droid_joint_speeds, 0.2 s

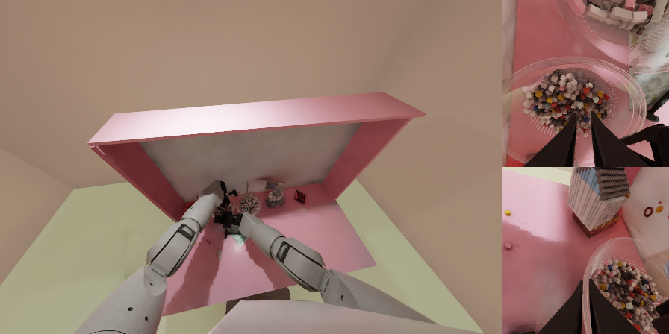R joints -28 9 60 25 15 18 20, 512 274 64, 22 79 -57, 94 -2 33, 7. L joints 32 18 -39 -41 -33 35 63, 606 241 76, -10 -5 -99, -86 -50 11, 18. Torso joints -30. Base. Camera 159 59 1003, 66 0 -75, 0 -100 0

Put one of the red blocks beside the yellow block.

[0.00, 0.00, 0.00, 0.01, 0.00, 0.00, 0.00, 0.98, 0.03, -0.07, 0.00, 0.15, 0.00, -0.07, -0.08, 0.80, 0.000, 0.000, 0.000, 0.00]
